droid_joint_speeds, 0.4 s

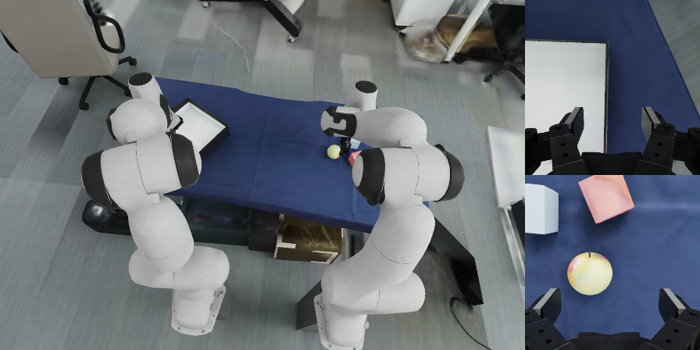R joints 1 20 1 -118 -1 138 47, 590 -235 132, 0 0 -100, -100 -1 0, 85. L joints 3 8 19 -129 -4 137 100, 496 449 177, 0 0 -100, -87 50 0, 52. Camera -157 33 1197, 47 3 -88, 10 -99 2

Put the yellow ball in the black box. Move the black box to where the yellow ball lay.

[0.00, 0.07, 0.00, 0.07, 0.00, 0.00, 0.00, 0.00, 0.02, 0.06, 0.00, 0.06, -0.01, -0.01, 0.03, 0.43]
